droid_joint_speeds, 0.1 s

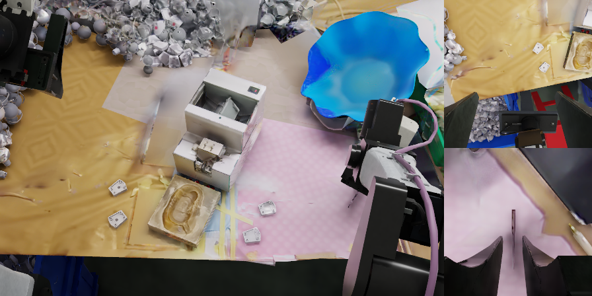R joints -2 106 62 -16 10 16, 405 -262 26, 50 -19 -85, -35 -94 1, 22. L joints 12 85 110 -87 5 10, 274 277 318, 49 0 -87, 1 -100 0, 87. Camera -63 -99 802, 52 14 -84, 26 -97 0

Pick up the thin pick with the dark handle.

[0.01, -0.01, -0.03, 0.04, 0.01, 0.00, 0.74, 0.00, 0.00, 0.00, 0.00, 0.00, 0.00, 0.00]
